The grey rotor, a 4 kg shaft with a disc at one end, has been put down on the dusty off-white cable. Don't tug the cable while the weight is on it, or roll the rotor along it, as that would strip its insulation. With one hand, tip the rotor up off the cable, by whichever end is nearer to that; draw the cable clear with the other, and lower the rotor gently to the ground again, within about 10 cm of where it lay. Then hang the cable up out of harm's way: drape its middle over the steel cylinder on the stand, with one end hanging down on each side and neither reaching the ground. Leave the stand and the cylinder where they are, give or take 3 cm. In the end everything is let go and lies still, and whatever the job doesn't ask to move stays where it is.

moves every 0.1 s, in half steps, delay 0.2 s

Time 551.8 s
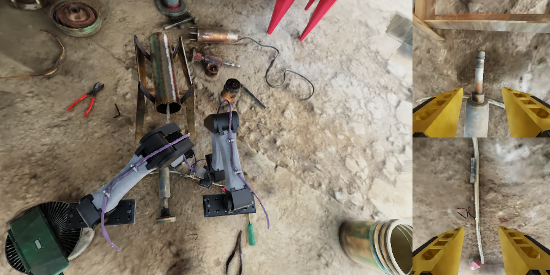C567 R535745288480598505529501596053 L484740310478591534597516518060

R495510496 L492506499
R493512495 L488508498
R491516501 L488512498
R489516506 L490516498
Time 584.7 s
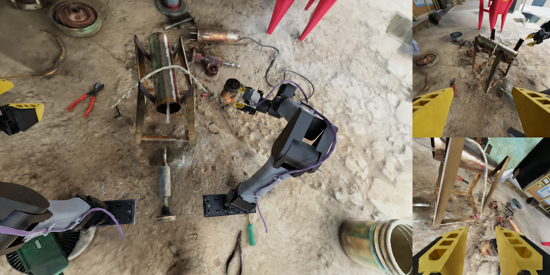C567 R556653360422538550527449581042 L405611315551546573583495445092

done
